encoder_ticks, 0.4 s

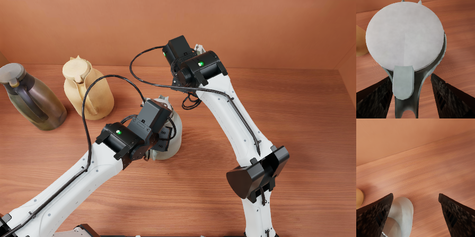R joints 32 123 138 -83 27 47, 442 -69 269, 53 -21 -82, -36 -93 1, 93. L joints -37 82 72 -49 -12 -20, 309 62 211, 54 -14 -83, -24 -97 0, 64. Camera 0 7 840, 50 -2 -87, 0 -100 2
2410,3449,3622,1109,2352,2580,93,1624,2984,2872,1495,1910,1826,64

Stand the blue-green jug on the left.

2410,3449,3622,1109,2352,2580,94,1636,2985,2848,1507,1919,1832,64
